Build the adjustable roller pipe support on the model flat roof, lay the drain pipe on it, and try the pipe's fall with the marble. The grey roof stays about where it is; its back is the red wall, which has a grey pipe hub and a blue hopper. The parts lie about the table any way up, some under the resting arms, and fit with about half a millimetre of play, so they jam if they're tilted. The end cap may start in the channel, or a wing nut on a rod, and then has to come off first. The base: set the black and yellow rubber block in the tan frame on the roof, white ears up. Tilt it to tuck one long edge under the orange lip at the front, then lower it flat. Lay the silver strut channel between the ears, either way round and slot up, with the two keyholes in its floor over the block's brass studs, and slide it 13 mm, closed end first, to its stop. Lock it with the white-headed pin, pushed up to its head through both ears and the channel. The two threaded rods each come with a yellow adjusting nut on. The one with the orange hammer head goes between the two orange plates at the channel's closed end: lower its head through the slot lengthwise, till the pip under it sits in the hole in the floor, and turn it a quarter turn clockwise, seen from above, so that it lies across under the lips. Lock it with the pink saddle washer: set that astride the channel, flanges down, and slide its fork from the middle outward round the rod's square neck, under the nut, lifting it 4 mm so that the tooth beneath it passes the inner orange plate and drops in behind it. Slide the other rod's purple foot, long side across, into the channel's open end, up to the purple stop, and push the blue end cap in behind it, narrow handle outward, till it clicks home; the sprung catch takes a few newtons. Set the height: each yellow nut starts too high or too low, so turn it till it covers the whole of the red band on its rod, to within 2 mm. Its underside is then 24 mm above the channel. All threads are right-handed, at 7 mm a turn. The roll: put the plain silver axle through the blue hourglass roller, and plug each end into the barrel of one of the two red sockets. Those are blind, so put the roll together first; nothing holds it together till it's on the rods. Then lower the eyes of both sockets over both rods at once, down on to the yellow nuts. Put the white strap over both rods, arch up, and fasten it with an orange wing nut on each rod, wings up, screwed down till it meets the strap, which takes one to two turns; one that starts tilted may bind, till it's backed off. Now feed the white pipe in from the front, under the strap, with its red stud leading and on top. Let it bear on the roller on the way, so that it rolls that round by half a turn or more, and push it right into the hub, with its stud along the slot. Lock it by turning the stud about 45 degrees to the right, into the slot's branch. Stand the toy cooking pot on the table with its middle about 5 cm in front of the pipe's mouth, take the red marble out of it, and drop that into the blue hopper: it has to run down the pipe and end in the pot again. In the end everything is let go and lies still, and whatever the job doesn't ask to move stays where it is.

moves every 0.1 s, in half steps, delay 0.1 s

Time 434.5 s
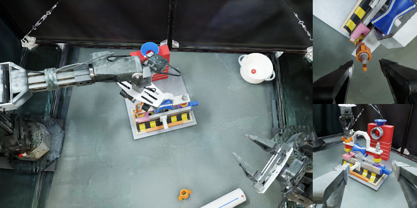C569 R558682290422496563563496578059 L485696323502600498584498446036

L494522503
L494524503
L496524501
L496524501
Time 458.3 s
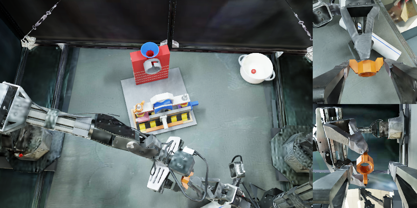C569 R521695267412484544482598501051 L523694267567564463460489409049

R487482498495500507500
R492482497497500506500
R493484495496500504500
R494486497
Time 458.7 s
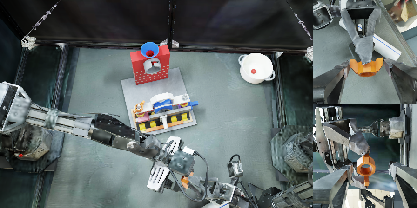C569 R520694267412483544482598501051 L523694267567564463460489409049

R496486496496500504500
R496486498496500504500
R496488498
R497490497
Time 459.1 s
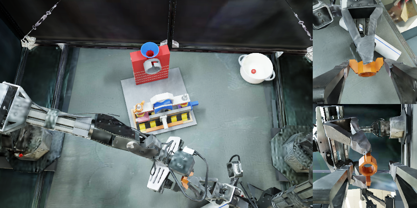C569 R520693267412483544481598500051 L523694267567564463460489409049

R499494499
hold
hold
hold
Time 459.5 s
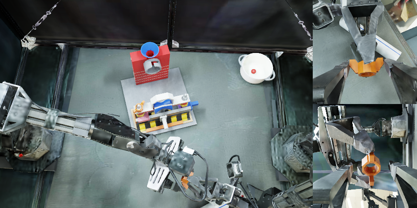C569 R519692267412482544480598499051 L523694267567564463460489409049

hold
R500500500500500500460
R500500500500500500460
R500500500500500500463
R500502500500500500476
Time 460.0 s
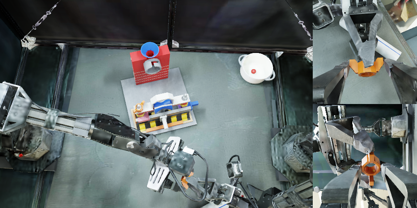C569 R519693267412483544480598499024 L523694267567564463460489409049

R500500500500500500476
R500500500500500500476
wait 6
L500500500500500500514
L500500500500500500512
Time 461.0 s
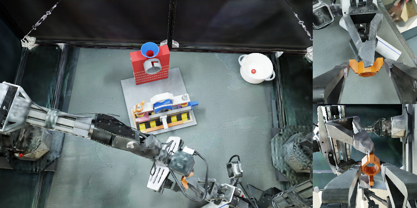C569 R519693267412483544480598499024 L523694267567564463460489409049

L500500500500500500510
hold
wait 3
L478484512
L458466525500498503500
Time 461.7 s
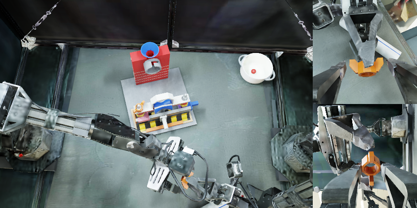C569 R519693267412483544480598499024 L523693267567564463460489409059

L446456530
L452460530501496501500
L459470523501494501500
L460470515506486503500
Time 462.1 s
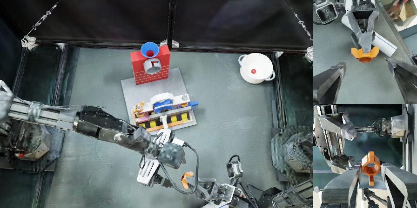C569 R519693267412483544480598499024 L515686271567565464462488408059

L458472514508480506500
L458472511513474505500
L460476515517468504500
L461482522521464502500
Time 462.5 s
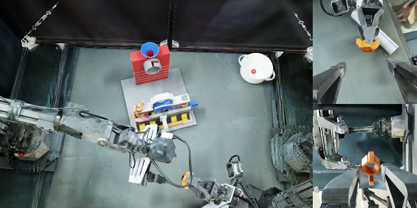C569 R519693267412483544480598499024 L509680274570568479482489402059

L463486528523464501500
R497502511492506497490 L466492528524462497500
R492504524483514491490 L466492528524462494500
R491498535475522487490 L469496523523464493500
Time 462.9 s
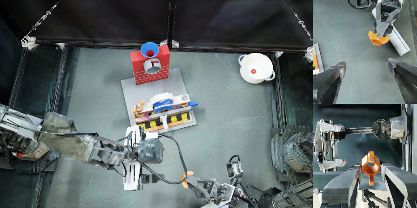C569 R519693269413486547482598495024 L503676277573568504508497400059

R491492541471526489490 L473496521522464488500
R494490544467528490490 L473502521523464487500
R494492544465528488490 L471508518523464487500
R495492542465528488490 L470510514522466486500
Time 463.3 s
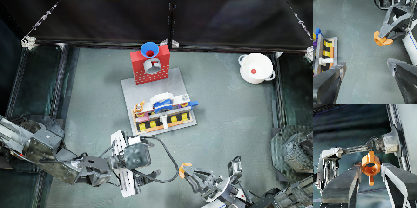C569 R518692276422502562487597480024 L498675279575561527532503405059

R495492542464528487490 L471514516522466483500
R495492542464528487490 L470516514522466483500
R494492544462528488490 L467520514524466481500
R495492545464528490490 L464522514524466481500
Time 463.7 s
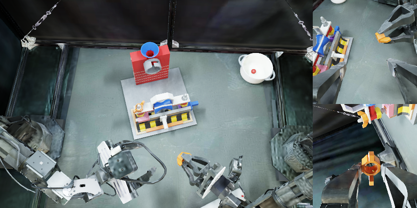C569 R517690284435523573489592462024 L493676281573549548553504415059

R496490544464526490490 L464520514525468480500
R496490544464526490490 L464520514524468479500
R496490544462526491490 L464520514524468476500
R496492544461526492490 L462522515525468477500
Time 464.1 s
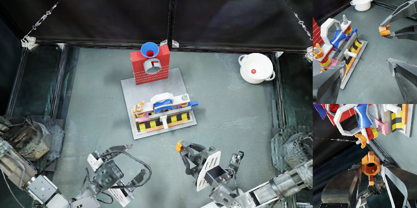C569 R517689293451543576488583445024 L487680282566535566570502429059

R498492545461526492490 L460520512524468476500
R499492544461526492490 L455522513525470477500
R499492544461526492490 L454522512527470476500
R498492542461524492490 L463516512522474480500
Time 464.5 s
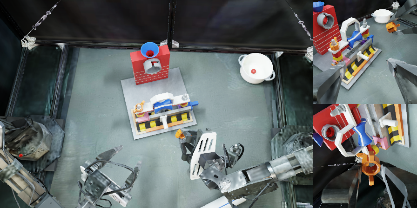C569 R518689301467563570483569430024 L480684283555518581583496444059

R497490541461524495490 L470510511518480484500
R498492542461524495490 L481506509512490492500
R501496543461524495490 L490502504509496498500
R501494543459522497490 L494500503507498499500
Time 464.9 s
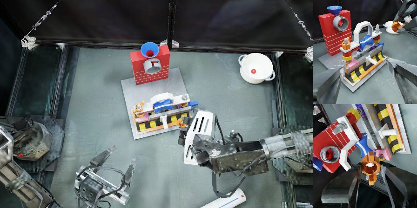C569 R519688309480579558475553419024 L477685284549511586587492451059

R499492541459522497490 L494500503507500499500
R499496544461522495490 L496500501506500500500
R501500545459522494490 L496500501507500502500
R502502547459524494490 L497500503507500502500
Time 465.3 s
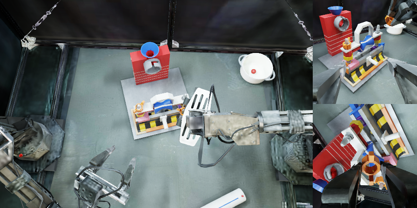C569 R520687317490592539466534412024 L477685284549510587587492452059

R502502550461524495490
R505504550459522497490
R505504544462520497490
R501504531472516499490
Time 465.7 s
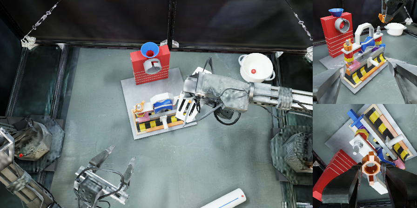C569 R523687327499599517454514412024 L477685285549508587587493452059

R496510522479510500490
R494514517484508501490
R492516515484508501490
R494514517487506501490
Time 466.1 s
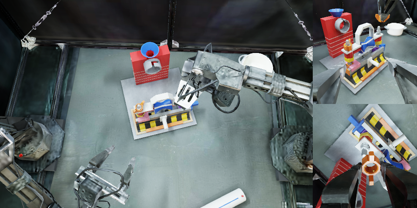C569 R523689330501600506450506414024 L477685285549508587587494452059

R492512512490504501490
R493512507493504501490
R494514503
R496514501
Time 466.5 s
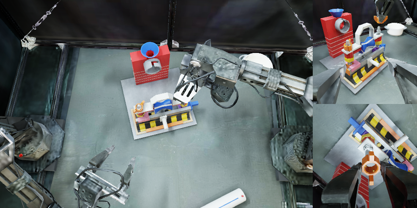C569 R523690332501600502448502415024 L477685285549508587587494452059

R497518500
R499516499
R497510500
R499508499
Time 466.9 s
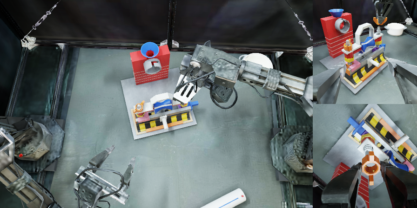C569 R523692332501600502448502415024 L477685285549508587587494452059

R499508499
R499506499
R499506499
R499504501
R499504499
hold
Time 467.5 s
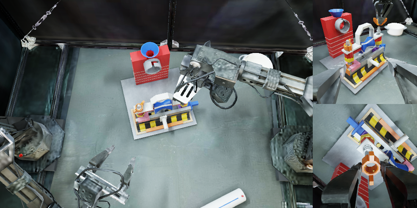C569 R523692332500600501448501415024 L477685285549508587587494451059

R500504500
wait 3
R500504503
R500504506497500500490
R500510503
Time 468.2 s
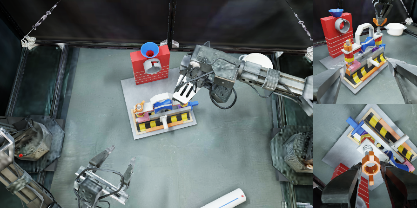C569 R523693332500600501448501415024 L477685285549508587587494451059

R500512506
R500514503
R500514500
R500512500
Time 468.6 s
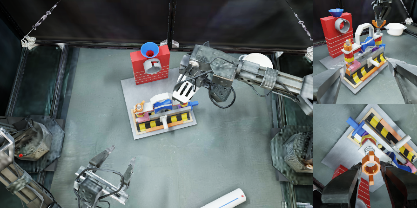C569 R523695333500600500447500415024 L477685285549508587587494451059

R501514499
R501512499
R501508499
hold
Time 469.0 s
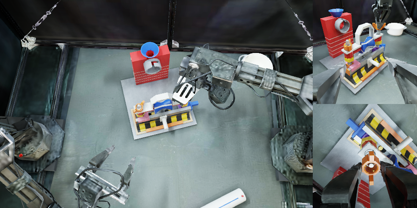C569 R523697333500600500447500415024 L477685285549508587587494451059

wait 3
R499500499
R497502497
R499506499
R499508499
R499508499
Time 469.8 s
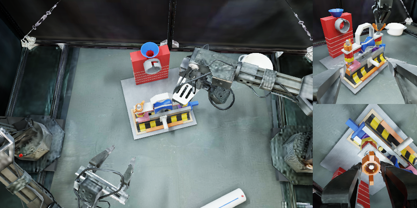C569 R523698333500600500448500415024 L477685285549508587587494451059

R499508499
R501506499
hold
hold
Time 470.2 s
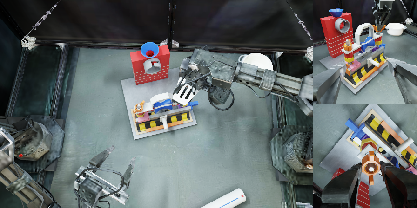C569 R523699333500600500448500415024 L477685285549508587587494451059

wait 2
R499500499500544497490
R499504499501590499490
R499506499501616499490
R499506499501620499490
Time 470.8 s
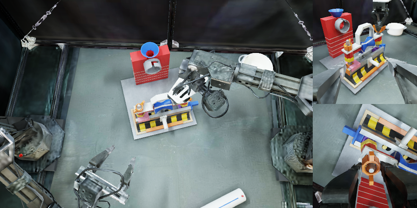C569 R523700333501600499415500447024 L477685285549508587587494451059

R499504499501622499490
R499504499501622499490
R499504501501622499490
R497504500499620499490
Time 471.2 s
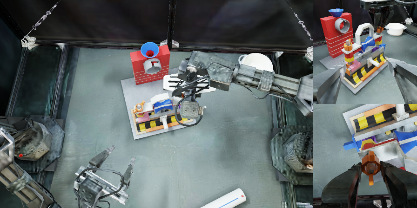C569 R524700333501600499403501525024 L477685285549508587587494451059

R497502500499620499490
R499502499500622497490
R499502499500624497490
R497502500500622500490
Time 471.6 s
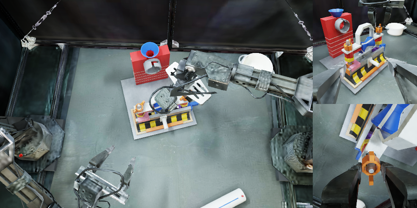C569 R524700333501600498450502587024 L477685285549508587587494451059

R499504501500622500490
R497502503500622500490
R499500501500622500490
R499502501500624500490
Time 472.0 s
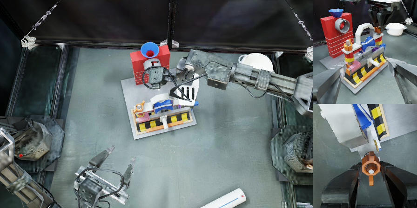C569 R525700333500600498527502596024 L477685285549508587587494451059

R496500501500624500490
R499500501500622500490
R497500500500622500490
R499500501500622500490
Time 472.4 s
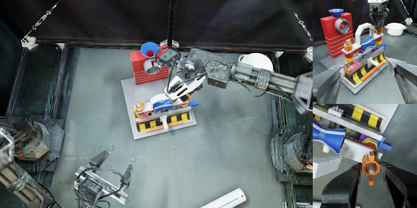C569 R524700332500600498588501547024 L477685285549508587587494451059

R499500501500622500490
R499498501503622500490
R500498500503622500490
R501498499503622500490
